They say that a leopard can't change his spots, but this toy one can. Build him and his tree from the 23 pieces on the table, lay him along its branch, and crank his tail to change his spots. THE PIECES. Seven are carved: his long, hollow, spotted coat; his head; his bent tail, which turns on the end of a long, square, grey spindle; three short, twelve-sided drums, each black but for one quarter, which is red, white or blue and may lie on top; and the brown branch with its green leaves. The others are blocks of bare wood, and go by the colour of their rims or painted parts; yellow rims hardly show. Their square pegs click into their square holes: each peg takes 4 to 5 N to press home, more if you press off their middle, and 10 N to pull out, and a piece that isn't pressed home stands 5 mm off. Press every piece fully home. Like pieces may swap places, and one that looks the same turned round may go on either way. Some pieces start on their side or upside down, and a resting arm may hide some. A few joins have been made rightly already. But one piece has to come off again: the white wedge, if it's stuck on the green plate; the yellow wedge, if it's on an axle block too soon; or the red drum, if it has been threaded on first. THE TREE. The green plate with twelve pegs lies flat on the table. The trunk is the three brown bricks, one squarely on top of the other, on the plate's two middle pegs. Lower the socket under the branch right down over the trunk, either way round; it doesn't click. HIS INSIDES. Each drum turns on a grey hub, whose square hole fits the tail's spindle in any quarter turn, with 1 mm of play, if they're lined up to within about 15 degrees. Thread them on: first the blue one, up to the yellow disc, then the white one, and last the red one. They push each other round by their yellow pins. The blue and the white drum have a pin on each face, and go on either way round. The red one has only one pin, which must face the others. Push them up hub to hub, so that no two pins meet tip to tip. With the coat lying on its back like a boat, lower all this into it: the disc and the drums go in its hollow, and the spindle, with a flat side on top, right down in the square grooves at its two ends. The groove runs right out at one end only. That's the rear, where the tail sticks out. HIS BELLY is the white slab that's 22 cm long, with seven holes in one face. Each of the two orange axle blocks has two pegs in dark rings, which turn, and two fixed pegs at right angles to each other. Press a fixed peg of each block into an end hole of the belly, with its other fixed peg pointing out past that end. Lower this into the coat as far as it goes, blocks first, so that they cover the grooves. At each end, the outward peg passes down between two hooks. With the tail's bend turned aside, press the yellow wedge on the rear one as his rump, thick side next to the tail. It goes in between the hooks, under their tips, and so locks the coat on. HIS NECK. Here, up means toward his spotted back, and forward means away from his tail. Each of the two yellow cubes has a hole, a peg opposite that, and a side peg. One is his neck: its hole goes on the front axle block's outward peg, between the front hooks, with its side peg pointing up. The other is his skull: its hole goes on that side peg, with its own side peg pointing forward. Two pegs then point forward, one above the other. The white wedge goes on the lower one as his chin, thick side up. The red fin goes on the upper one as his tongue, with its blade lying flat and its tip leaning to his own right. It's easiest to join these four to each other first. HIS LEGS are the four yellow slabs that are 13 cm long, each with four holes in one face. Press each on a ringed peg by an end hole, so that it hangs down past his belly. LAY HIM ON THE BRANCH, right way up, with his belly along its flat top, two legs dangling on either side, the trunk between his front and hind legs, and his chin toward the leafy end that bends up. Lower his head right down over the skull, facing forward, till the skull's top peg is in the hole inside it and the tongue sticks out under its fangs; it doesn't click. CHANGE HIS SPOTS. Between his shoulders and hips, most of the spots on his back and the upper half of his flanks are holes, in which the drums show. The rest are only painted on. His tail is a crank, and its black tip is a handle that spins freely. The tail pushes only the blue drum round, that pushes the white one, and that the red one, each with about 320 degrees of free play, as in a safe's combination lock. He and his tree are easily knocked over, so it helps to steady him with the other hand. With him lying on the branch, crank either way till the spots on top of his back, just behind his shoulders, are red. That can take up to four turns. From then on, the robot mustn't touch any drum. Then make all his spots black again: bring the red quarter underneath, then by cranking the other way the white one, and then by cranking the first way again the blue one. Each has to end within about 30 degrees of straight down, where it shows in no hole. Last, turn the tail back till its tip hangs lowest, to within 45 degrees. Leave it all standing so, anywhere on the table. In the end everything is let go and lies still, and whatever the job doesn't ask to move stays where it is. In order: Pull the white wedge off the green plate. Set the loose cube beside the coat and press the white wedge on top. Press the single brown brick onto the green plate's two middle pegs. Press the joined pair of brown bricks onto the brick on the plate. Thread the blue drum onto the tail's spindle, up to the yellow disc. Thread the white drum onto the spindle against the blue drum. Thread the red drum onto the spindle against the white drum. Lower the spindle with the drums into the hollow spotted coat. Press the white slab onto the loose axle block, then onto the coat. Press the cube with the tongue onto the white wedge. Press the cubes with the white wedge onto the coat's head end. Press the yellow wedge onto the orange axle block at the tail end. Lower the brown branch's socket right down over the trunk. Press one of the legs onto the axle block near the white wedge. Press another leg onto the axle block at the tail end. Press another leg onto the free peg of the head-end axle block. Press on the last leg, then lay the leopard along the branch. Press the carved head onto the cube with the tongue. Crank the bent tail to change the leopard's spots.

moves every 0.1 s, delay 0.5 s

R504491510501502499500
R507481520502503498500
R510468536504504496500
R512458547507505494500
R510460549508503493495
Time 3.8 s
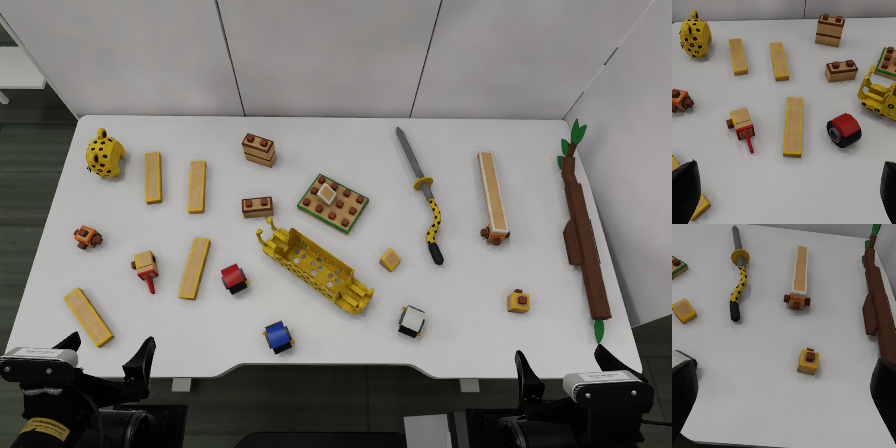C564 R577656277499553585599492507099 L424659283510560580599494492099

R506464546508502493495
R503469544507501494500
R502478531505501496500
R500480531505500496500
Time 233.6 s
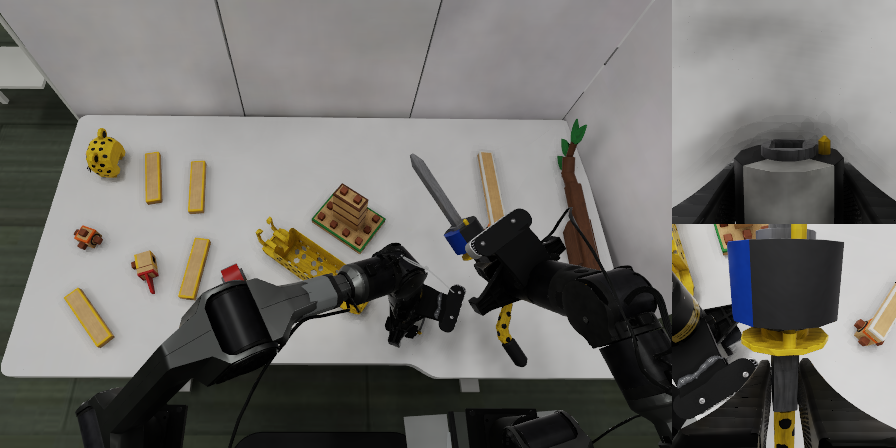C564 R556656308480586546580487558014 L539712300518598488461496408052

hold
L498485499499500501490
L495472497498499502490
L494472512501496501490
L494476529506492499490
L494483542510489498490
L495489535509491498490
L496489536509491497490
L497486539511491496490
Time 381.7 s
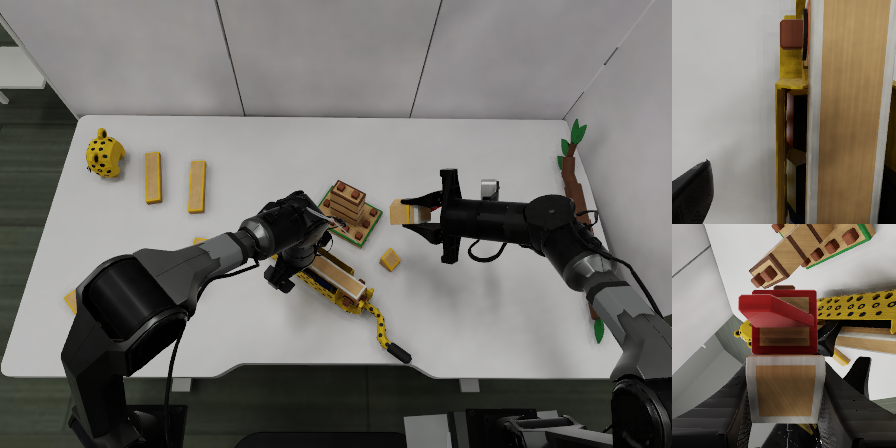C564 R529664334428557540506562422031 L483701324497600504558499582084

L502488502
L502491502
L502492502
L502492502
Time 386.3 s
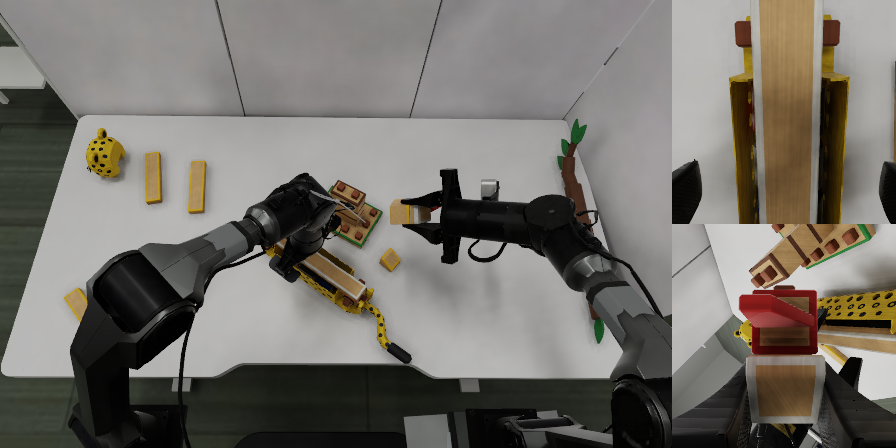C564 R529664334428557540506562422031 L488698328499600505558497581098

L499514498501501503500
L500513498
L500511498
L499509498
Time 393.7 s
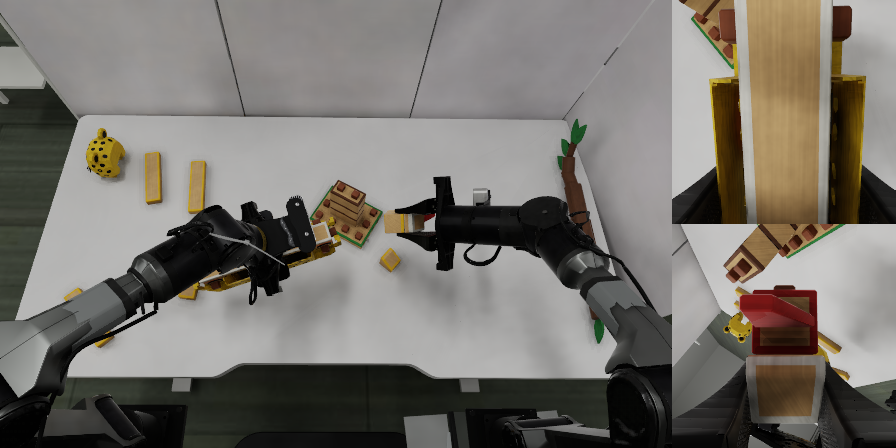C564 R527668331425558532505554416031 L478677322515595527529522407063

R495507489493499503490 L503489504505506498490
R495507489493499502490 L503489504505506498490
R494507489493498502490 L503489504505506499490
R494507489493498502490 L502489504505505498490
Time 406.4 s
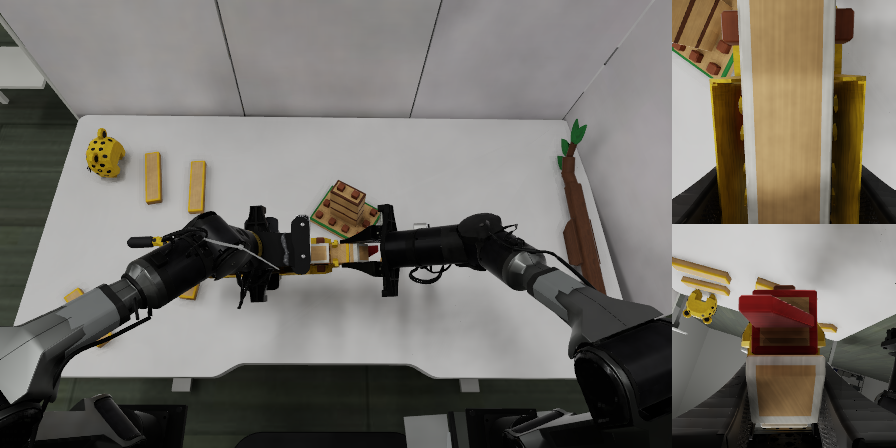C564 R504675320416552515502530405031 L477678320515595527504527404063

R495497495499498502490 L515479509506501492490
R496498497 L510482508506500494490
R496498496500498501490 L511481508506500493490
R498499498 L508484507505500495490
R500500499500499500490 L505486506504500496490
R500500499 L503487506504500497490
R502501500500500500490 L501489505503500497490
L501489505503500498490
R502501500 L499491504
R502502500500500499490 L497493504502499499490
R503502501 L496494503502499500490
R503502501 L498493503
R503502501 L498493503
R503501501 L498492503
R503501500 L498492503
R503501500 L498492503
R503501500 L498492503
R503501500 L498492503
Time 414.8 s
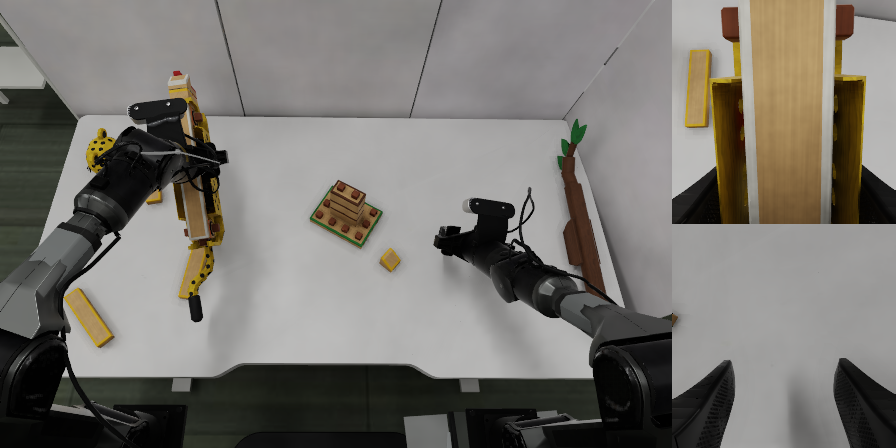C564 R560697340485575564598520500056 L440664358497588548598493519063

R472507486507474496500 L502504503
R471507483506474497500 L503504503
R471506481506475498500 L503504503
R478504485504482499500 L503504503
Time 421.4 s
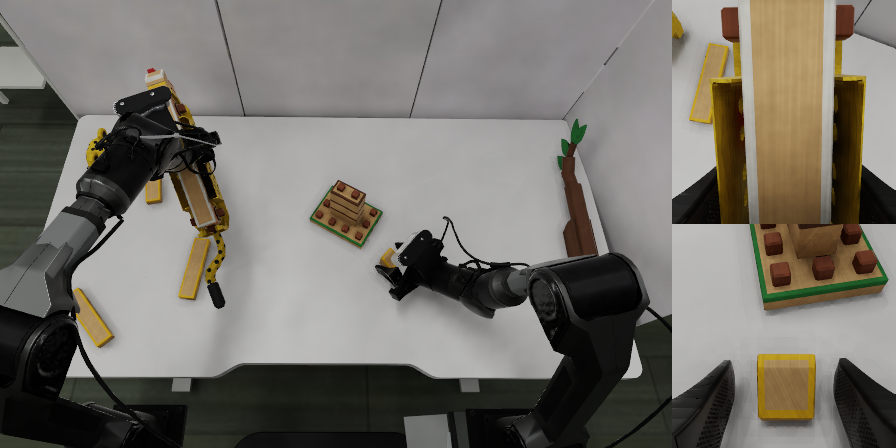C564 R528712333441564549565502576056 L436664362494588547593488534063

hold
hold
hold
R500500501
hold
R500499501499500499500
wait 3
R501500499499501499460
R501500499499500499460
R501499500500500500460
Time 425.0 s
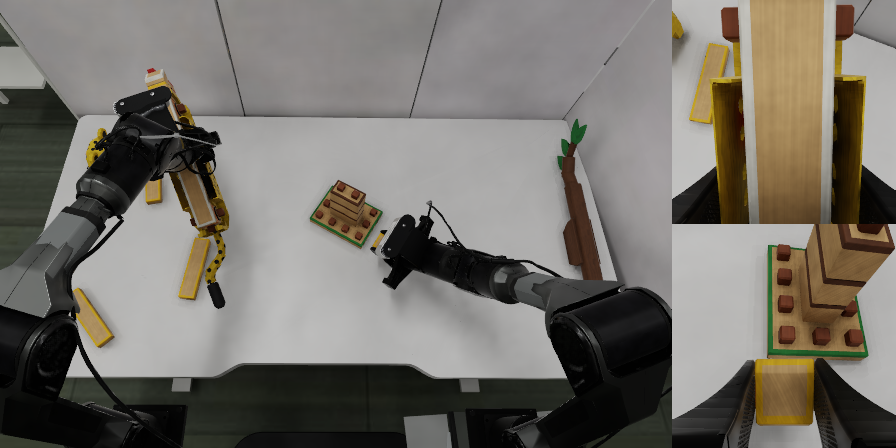C564 R522698336444567548550482585031 L436664362494588547593488534063

R482492504514485484490
R482492503514486484490
R481493503514486484490
R481493502514486484490
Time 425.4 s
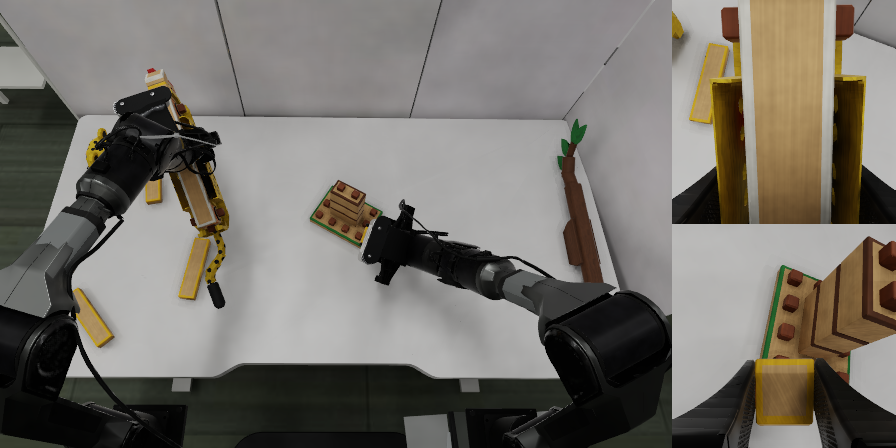C564 R516695338447570548530462587031 L436664362494588547593488534063

R481494502514486484490
R481496501513486484490
R481497501513487483490
R480498500513487483490
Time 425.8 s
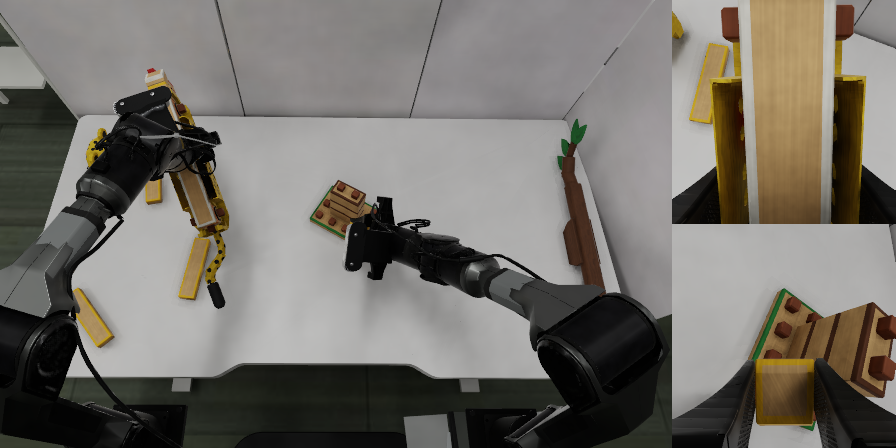C564 R509692339451571550507446584031 L436664362494588547593488534063

R480498500513487483490
R481497499514487483490
R481497498514487482490
R480497498514488482490
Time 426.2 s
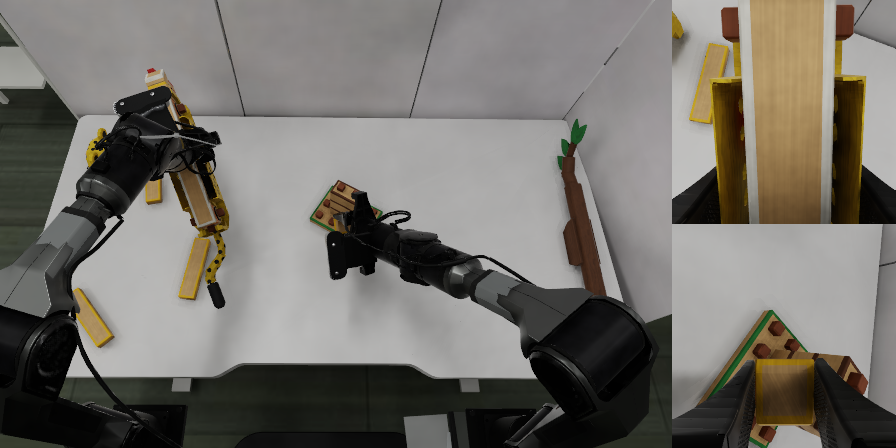C564 R502688340454570554484434573031 L436664362494588547593488534063

R480497497514488482490
R479496496514488482490
R479495496514488482490
R479494495514488482490
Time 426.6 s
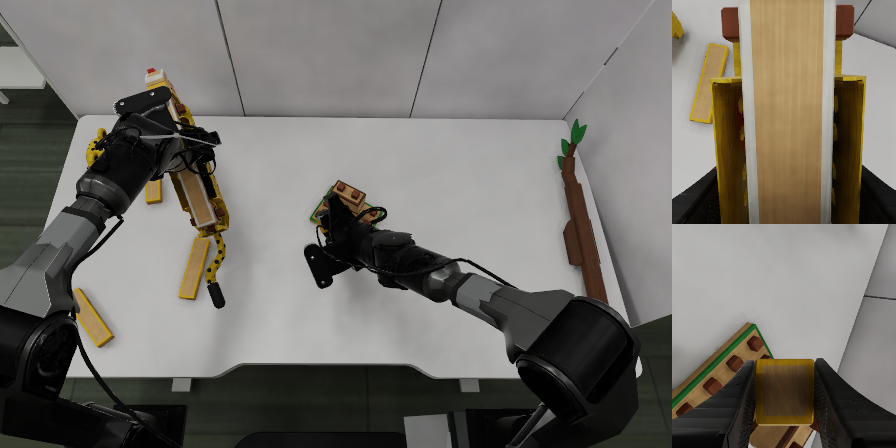C564 R495685340458570558462428558031 L436664362494588547593488534063

R480493494514489482490
R480494493514490483490
R480495492514490483490
R479496490515490482490
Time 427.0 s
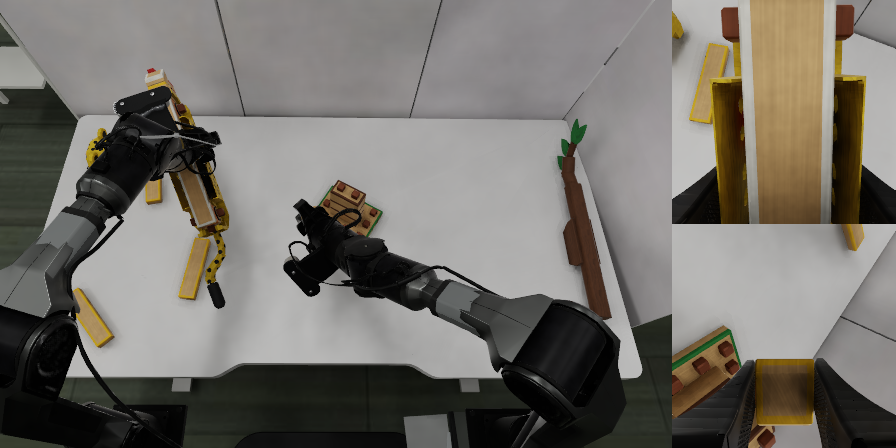C564 R487682338461568563441429540031 L436664362494588547593488534063

R479496490515490481490
R479496488516490481490
R480496488516491481490
R480497486516491480490
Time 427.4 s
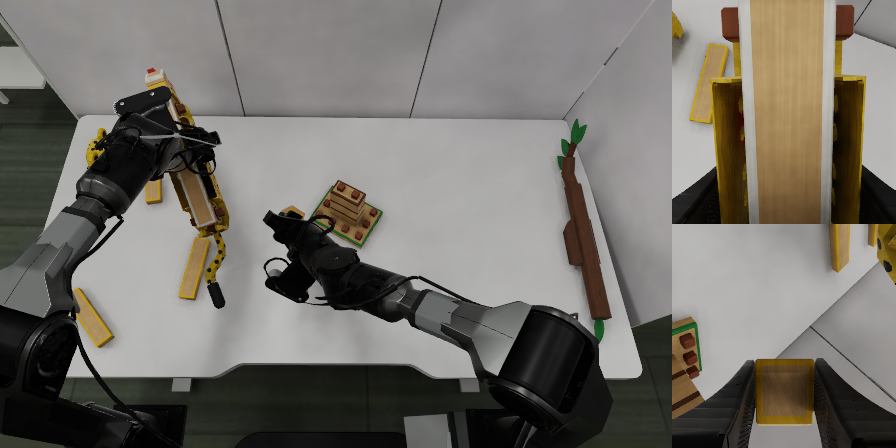C564 R479678336463564568425437519031 L436664362494588547593488534063

R481498485515491480490
R481500484515491480490
R481501484516492480490
R481502483516493480490
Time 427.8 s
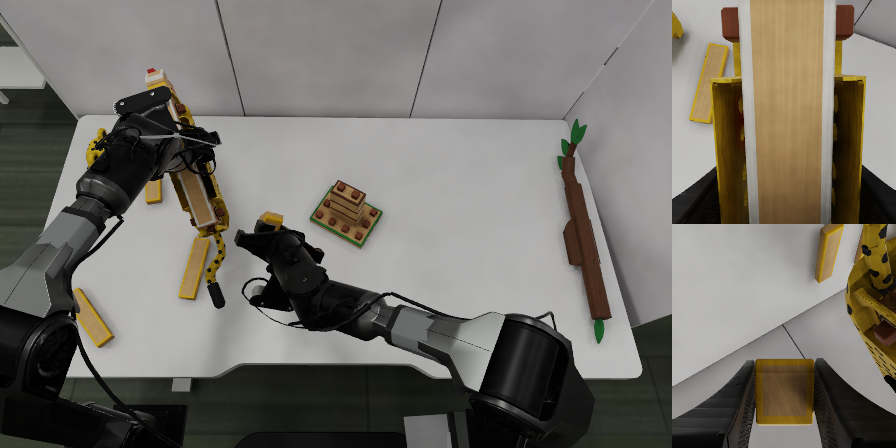C564 R472675333466560573414448502031 L436664362494588547593488534063

R482502481516493480490
R483503481516493480490
R485503482515494481490
R490503488511496485490
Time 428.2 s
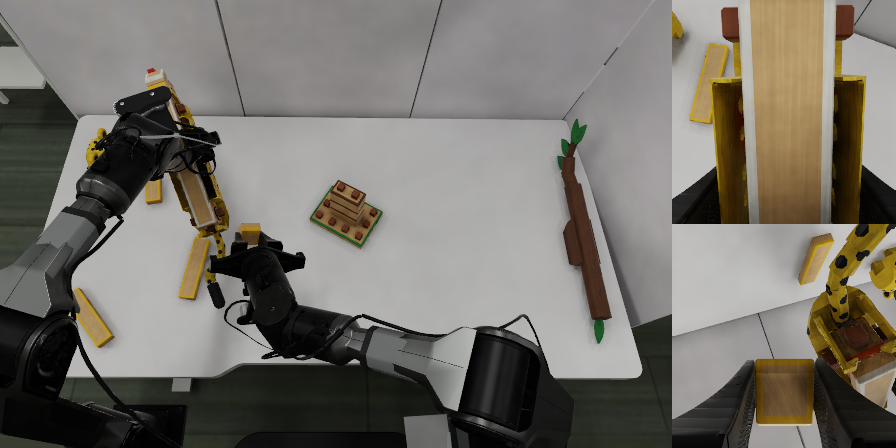C564 R464673327468553579406470483031 L436664362494588547593488534063

R493507499508498490490
R495509507505499493490
R496510512504500495490
R498510512504500495490
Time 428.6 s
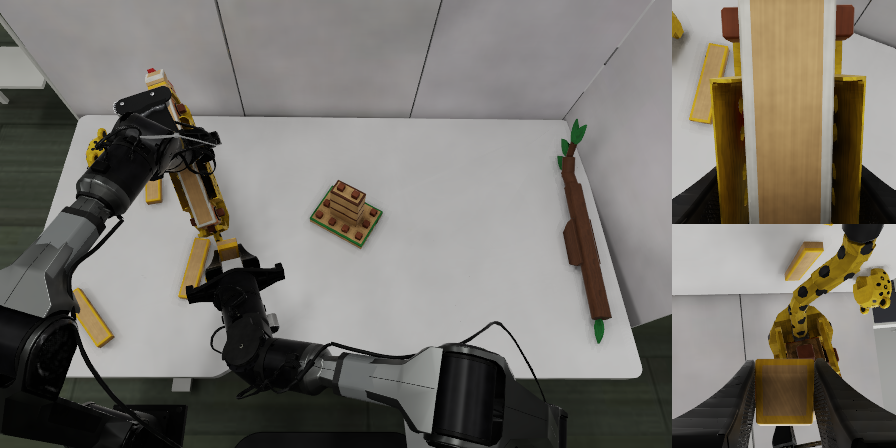C564 R457672320470546584405493470031 L436664362494588547593488534063

R499509512503500496490
R499508512502501497490
R499508512
R498508511
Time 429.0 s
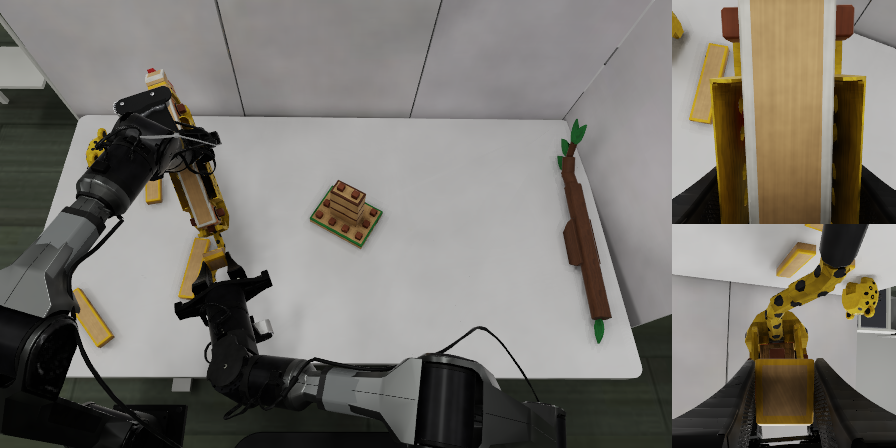C564 R453674317471543586406504466031 L436664362494588547593488534063

R499508509
R500506506
R500505504
R500505503
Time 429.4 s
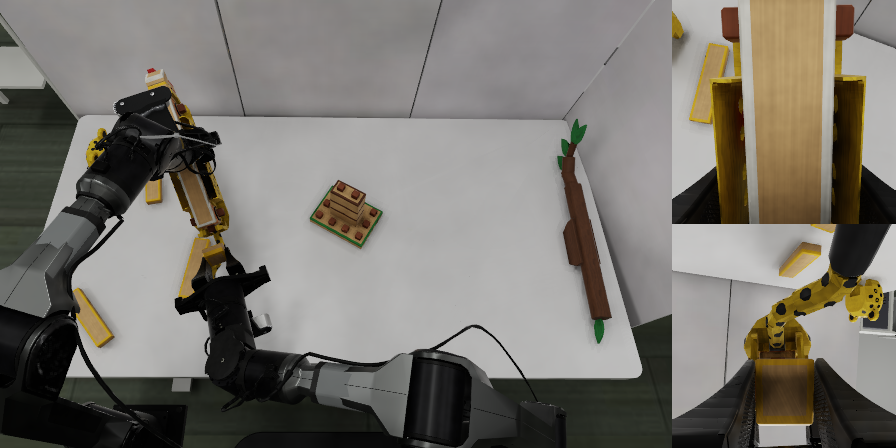C564 R452675320472541587406506466031 L436664362494588547593488534063

R500505503
R500505503
R500505503
R500505503
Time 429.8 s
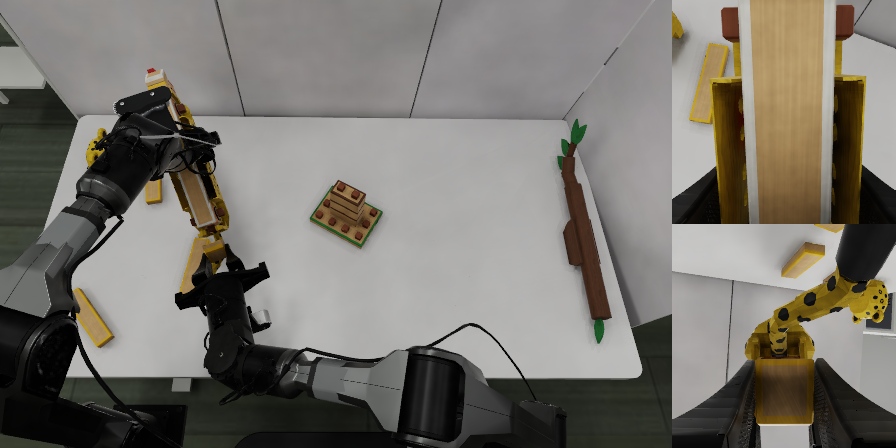C564 R452676322472541587406506467031 L436664362494588547593488534063

R500504503
R500502502
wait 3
R501501502499499499490
R501502504498499498490
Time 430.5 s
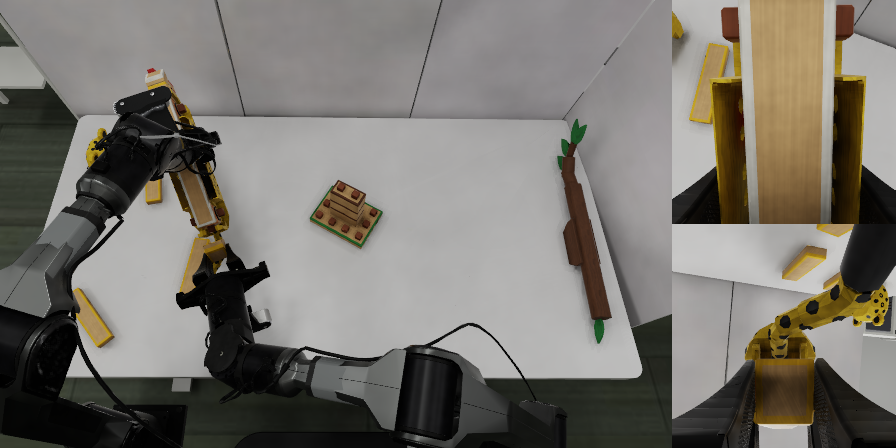C564 R452678322473541587406508467031 L436664362494588547593488534063

R500503506
R500504506
R499506505
R499507505
R499506504
R500504504
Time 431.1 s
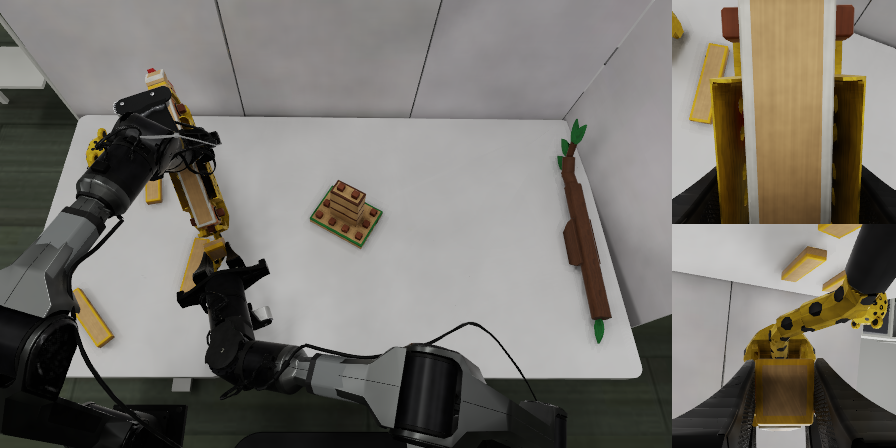C564 R451678323472542586407509465031 L436664362494588547593488534063

R500503503
R500503503
R500503501
hold
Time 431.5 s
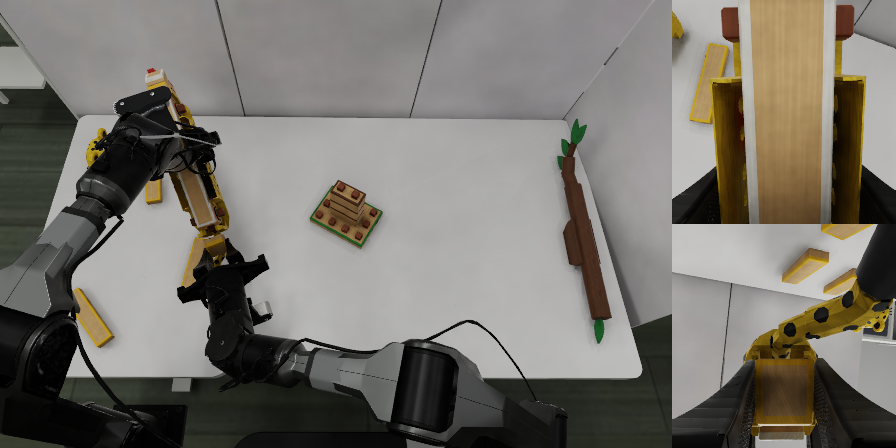C564 R451679325472543586407510465031 L436664362494588547593488534063

hold
hold
hold
R500501500
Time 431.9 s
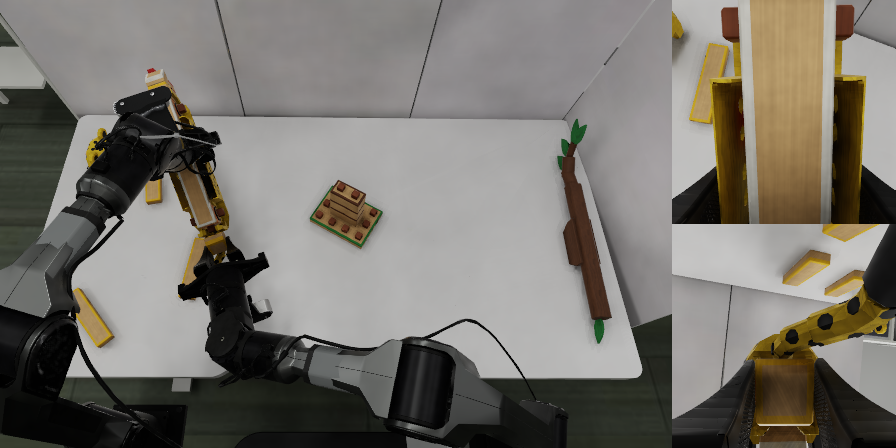C564 R451680327472543586407509465031 L436664362494588547593488534063

R500501501
hold
R500500501
hold
R500500501
R500500502
R500500502
R500500502
R500500502
R499500502
R500500502
R500500502
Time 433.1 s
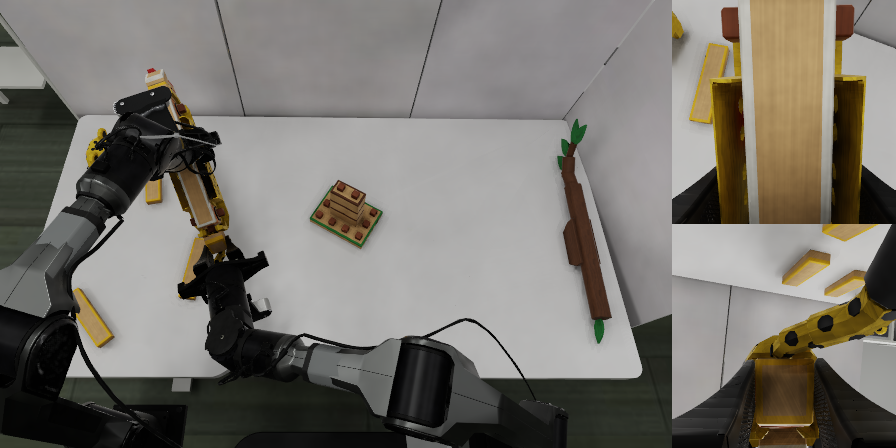C564 R451680327472543586407509465031 L436664362494588547593488534063

R500500502
R500500502
R500499503
R500499503
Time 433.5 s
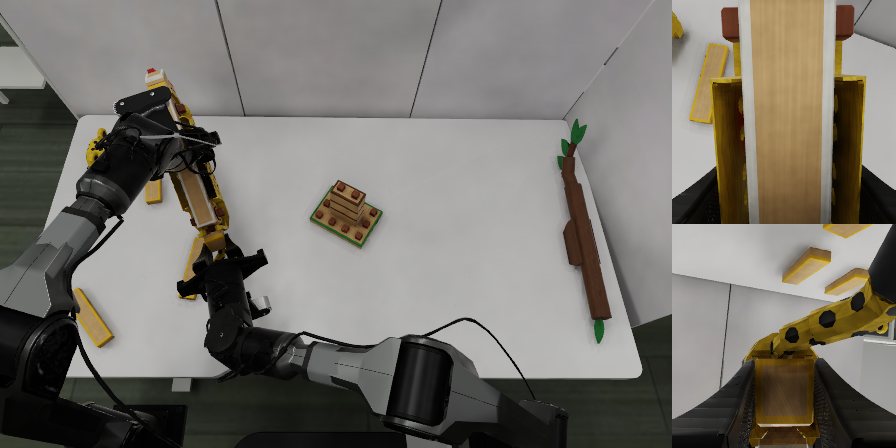C564 R450680328472543586407509465031 L436664362494588547593488534063

R500499502
R501499502
R501499502
R501499502
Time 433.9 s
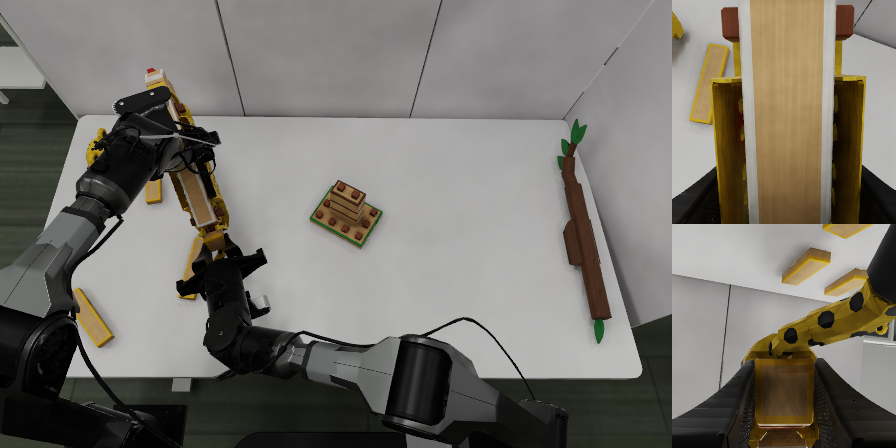C564 R450680328472543586407509465031 L436664362494588547593488534063

hold
hold
R501499502
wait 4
R501501499 L500498502501500500490
R502503498500500499490 L499495503502500500490
R502505496 L499492505503500500490
R502505496 L499492505503500500490
R503505496 L499492505503500500490
R503506495499500499490 L499492505503500500490
R502506495 L499493505503500500490
R502506495 L499494504
R502506495 L500495503
R502506495 L500496503
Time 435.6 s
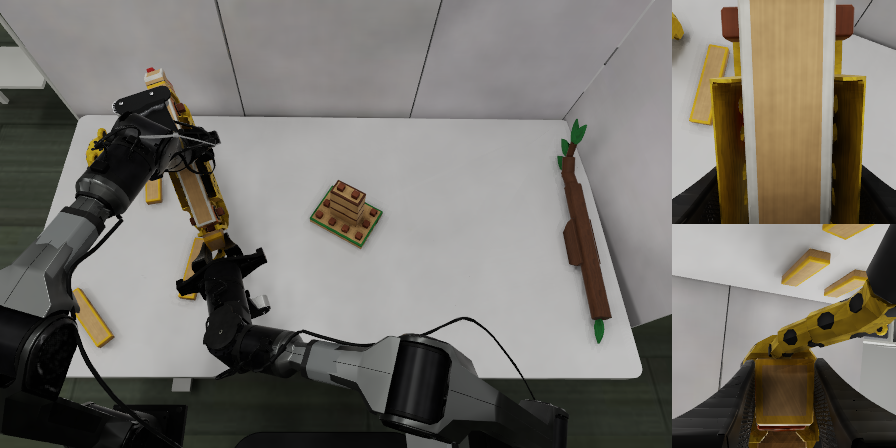C564 R450680328472543586407509465031 L436664362494588547593487534063

R502505496 L500496503
R502505496 L500496502
R501504497 L500496502
R501504498 L500496502
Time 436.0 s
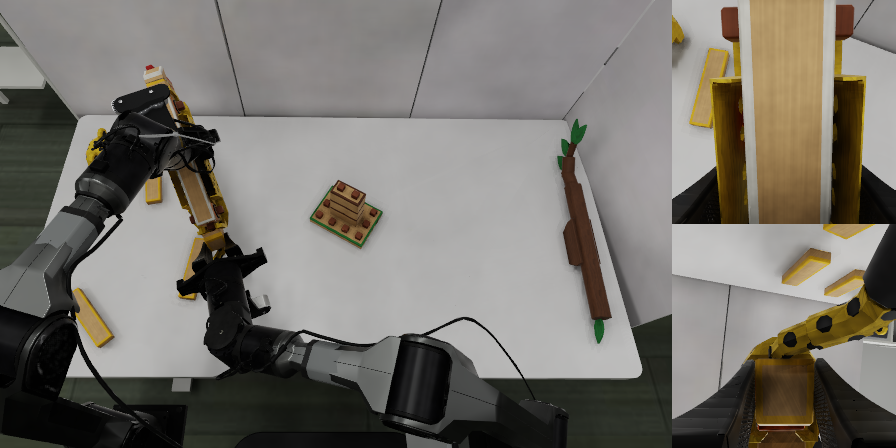C564 R450680328472543586407510465031 L436663363494587548593487534063

R501504498 L500496502
R500503498 L500496503
R500503499 L500496502
R500503499 L500497502
R500503499 L500498502
R499502499 L500498501
R499502499 L500498501
R499503499 L500498501
R499503499
R499503499
R499503499
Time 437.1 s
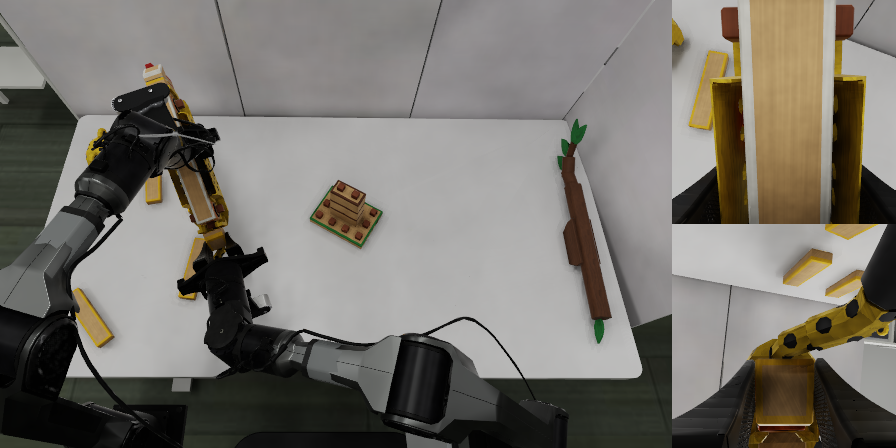C564 R450680329473543586407510465031 L436663363494587549593487534063

R499503498
R499503498
R499503498
R499503498
R499503498
R499503498
R499503499
R499502499
R499502499
R499502499
R499502499
R499502499
R500502499
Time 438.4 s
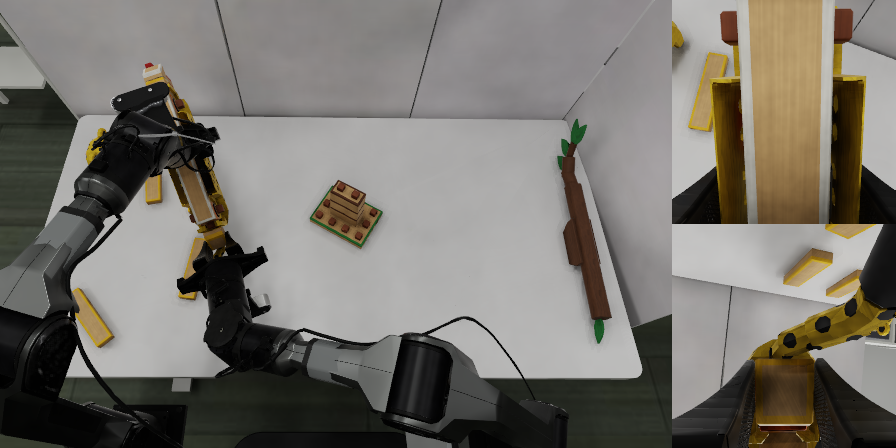C564 R450680329473544586407509465031 L436662363494587550593487534063

R500502499
R500502499
R500502499
R500502499
R500502499
R500502499
R500502499
R501500498
R502498498
R502498498
R502499498
R502499498
R502499498
R501499498
R501498499
R501498499
R501498499
R501498499
R501498499
R501499499
R501499499
R501498499
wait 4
R501497500
R502495500
R501495500
R500495500
R499495501
R499495501
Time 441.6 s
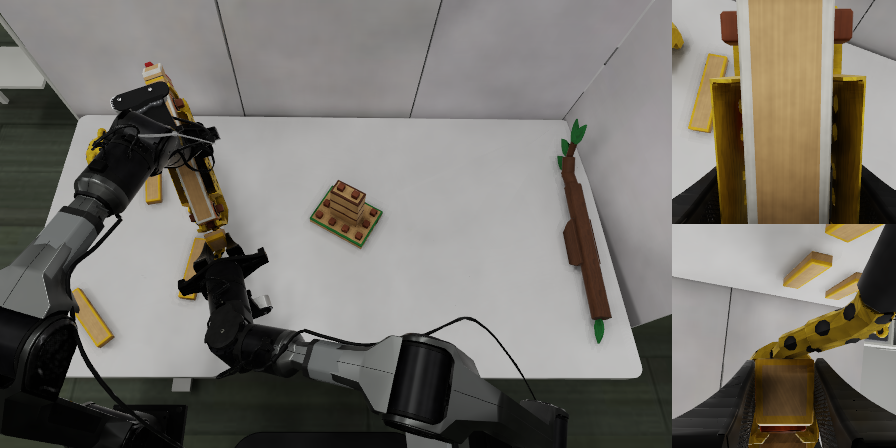C564 R451680328473544585407510465031 L436662363494586550593487534063

R499495501
R499495501
R499495501
R499495501
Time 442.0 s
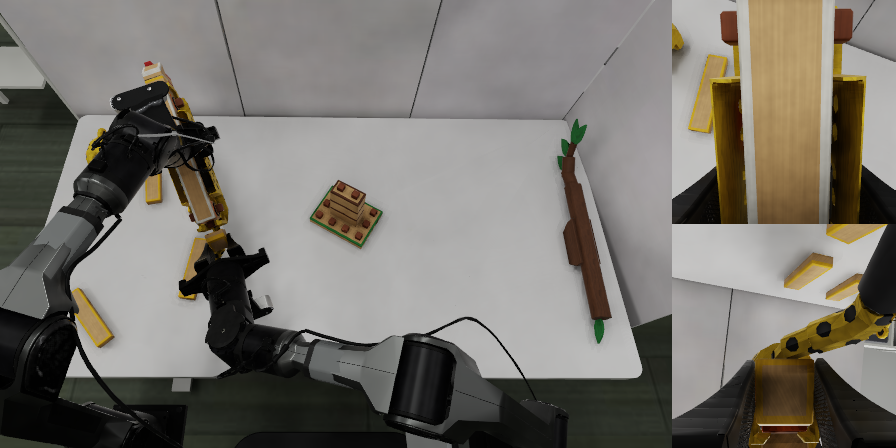C564 R451680328473545585407510465031 L436662363494586550593486534063

R499495501
R499495501
R499495501
R499496501
R499496501
R499496501
R499496501
R499495501
R499496501
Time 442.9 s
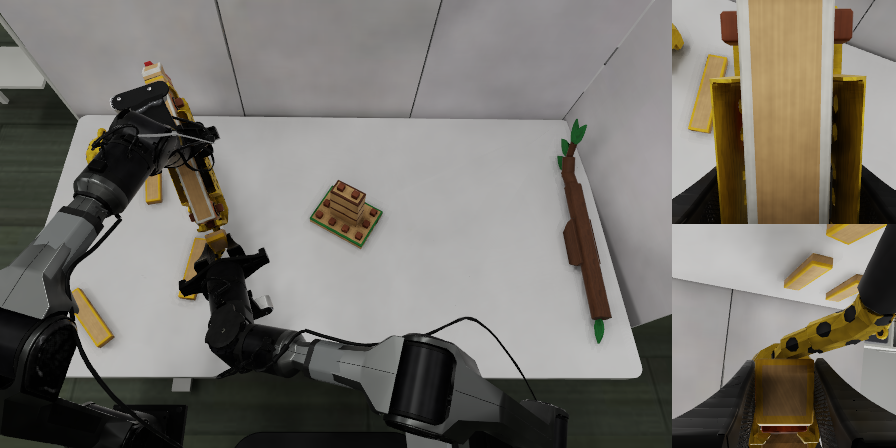C564 R451680328473545585407510465031 L436662363494586550593486534063

R500497501
R500498500
R500498500
R500498500
R500498501
R500498501
R500498500
R500498500
R500498500
R500498501
R500498501
R500498501
R501498502
R502497503
R501498503
R500498504
R500498504
R500498504
R501499504
R501500505
R501500505
R501500505
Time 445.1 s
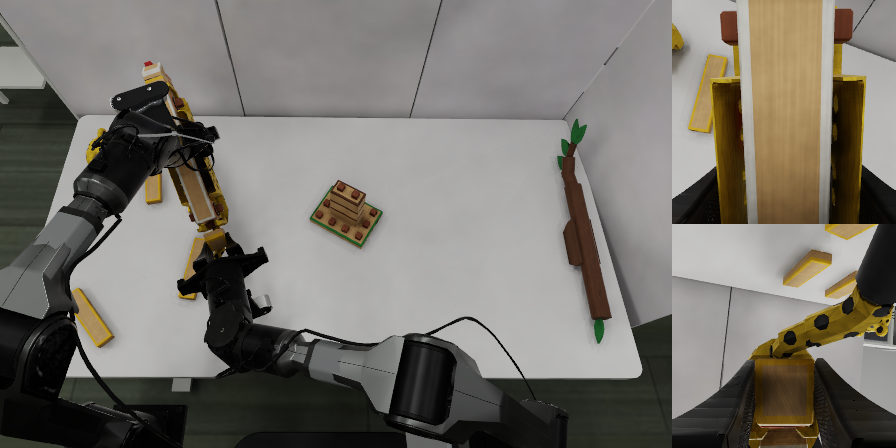C564 R451679328473545585407510465031 L436662363494586550593486534063

R501501505
R500501505
R500500505
R500499506
